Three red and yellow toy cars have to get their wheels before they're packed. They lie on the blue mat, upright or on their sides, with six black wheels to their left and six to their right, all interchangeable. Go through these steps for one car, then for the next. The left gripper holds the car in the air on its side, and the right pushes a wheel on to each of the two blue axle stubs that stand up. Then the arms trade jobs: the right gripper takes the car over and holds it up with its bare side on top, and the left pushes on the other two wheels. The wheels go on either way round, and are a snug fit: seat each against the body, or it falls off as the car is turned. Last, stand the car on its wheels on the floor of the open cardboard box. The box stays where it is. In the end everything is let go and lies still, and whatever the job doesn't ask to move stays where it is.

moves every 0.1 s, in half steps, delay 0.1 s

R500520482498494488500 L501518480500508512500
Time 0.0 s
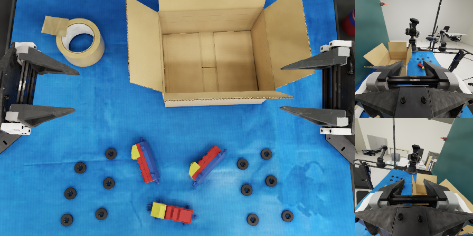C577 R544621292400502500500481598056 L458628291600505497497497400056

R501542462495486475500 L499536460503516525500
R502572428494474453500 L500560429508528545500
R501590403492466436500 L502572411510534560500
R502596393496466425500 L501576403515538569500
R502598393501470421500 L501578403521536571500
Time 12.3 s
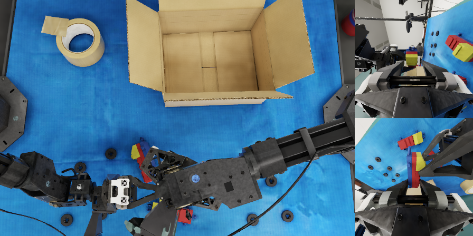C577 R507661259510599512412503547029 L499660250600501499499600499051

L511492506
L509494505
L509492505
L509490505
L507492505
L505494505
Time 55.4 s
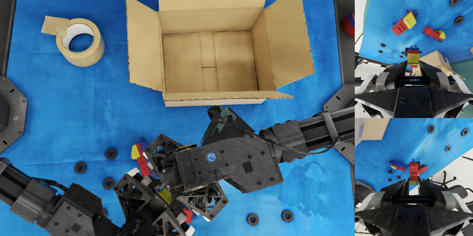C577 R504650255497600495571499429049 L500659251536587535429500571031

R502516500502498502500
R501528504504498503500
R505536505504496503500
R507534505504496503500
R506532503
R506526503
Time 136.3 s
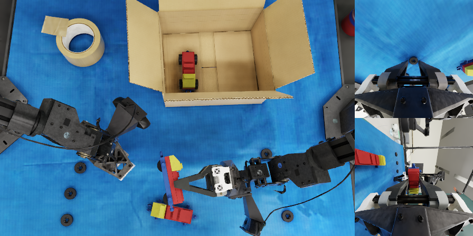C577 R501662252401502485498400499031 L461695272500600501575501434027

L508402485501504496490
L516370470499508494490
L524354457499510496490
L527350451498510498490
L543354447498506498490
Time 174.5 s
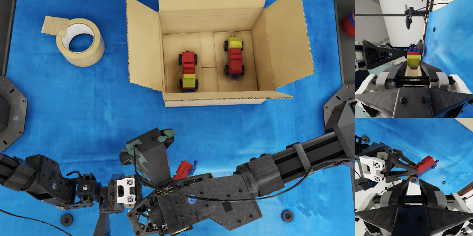C577 R501656245502600499590498544027 L501660252600500505500600501031

R502512500
R502510500
R500508500 L500496500
R502506500 L500496500
R502506500 L500496500
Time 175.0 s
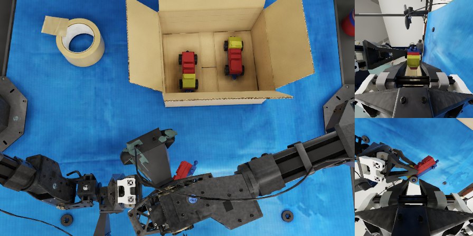C577 R501656245501600499590499544027 L501661252600500505500600501031

R502506500 L500496500
R502506500 L500496502
R502506500 L500496500
R502506500 L500496500
R502506500
R502506500
R502508500
R502508500500500498518
R502508500500500498518
R500508500500500498512
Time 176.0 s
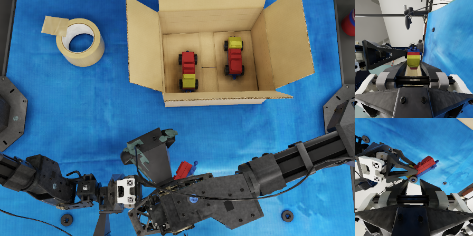C577 R501657245502600499590499544043 L501660252600499505501600501031

R500506500
hold
hold
hold
R498480500
R496458499
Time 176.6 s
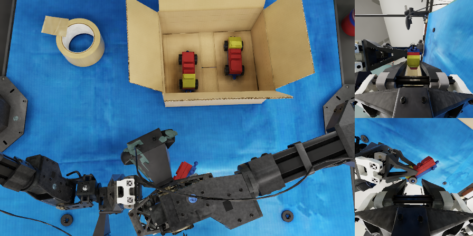C577 R502657245502600499590498544043 L501660252600500505500600501031

R513430496
R531410492500502500500
R566432487500498502500
R593450480499494506500
R617486471497480504500
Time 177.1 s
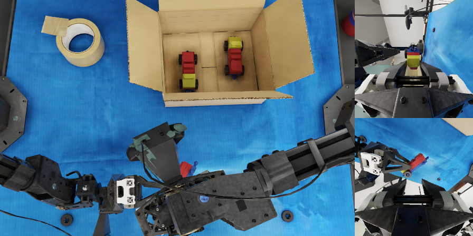C577 R510647246505600500590495544043 L501660252600500505500600501031

R629514469500470502500
R637538472500458500500
R643550473500450500500
R643556475498442502500
R643562475498440502500
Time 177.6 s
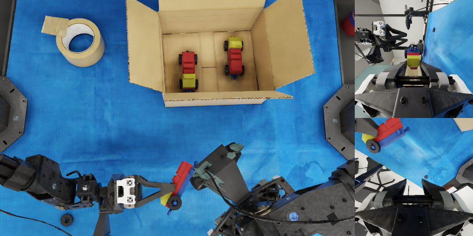C577 R542657240505600501568495573043 L501660252600500505500600501031

R636572476497438504500
R632580476495438505500
R612600481495446503500
R591614484497454504500
R556616491498472502500
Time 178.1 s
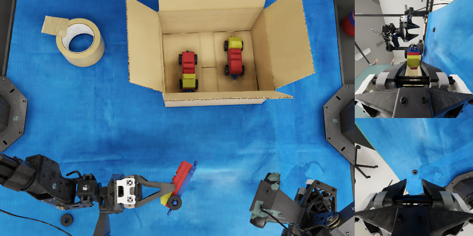C577 R565675237502600500536499593043 L501660252600500505500600501031

R527612496500486502500
R510594499
R508574499
R508554499
R506544499
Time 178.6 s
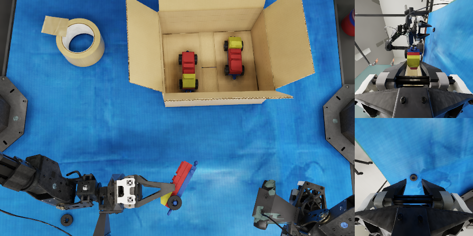C577 R568692236501600499531500595043 L501660252600500505500600501031

R508530501
R508518499
R508510499
R508508501
R508508501
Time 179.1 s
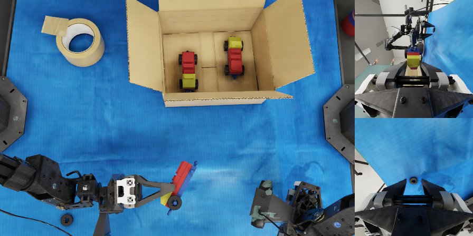C577 R568695237501600500531500595043 L501660252600500505500600501031

R508508499
R506506499
R504504501
hold
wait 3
R500500500500502498473
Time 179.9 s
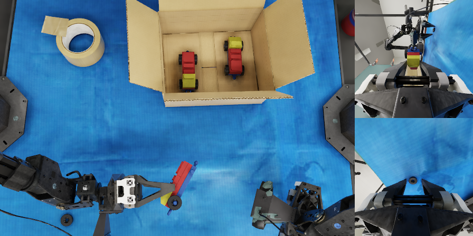C577 R569696237501600500530499595043 L501660252600500505500600501031

R500500498500502500473
R500500500500500500484
R498498498498500500490
R498498500498500500490
R498498498498500500490
R498472500
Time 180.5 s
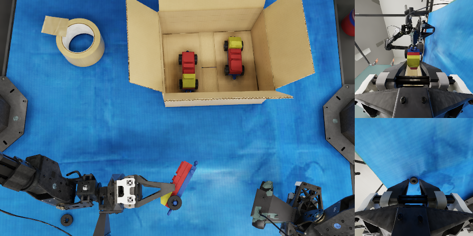C577 R569696237502600500531499595027 L501660252600500505500600501031

R498446500
R492400499
R482366498
R467350506498502502490
R452348514500506502490
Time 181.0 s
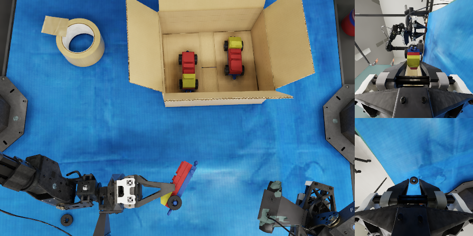C577 R567674237504600501530498595027 L501660252600500505500600501031

R424362526502508500490
R405374533502508498490
R381406546500508498490
R367434555501508496490
R359454558
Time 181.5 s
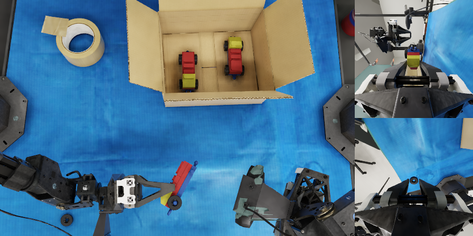C577 R548654244507600502533496594027 L501660252600500505500600501031

R357462557
R357466555497498504490
R357468557497496506490
R374474552497496508490
R391480546497496510490
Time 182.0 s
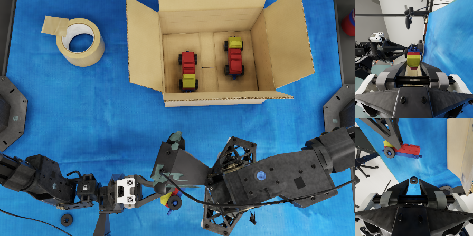C577 R516650257507600501531497595027 L501660252600500505500600501031

R425494534497496508490
R451506522499498508490
R474500511
R483492506
R489486505
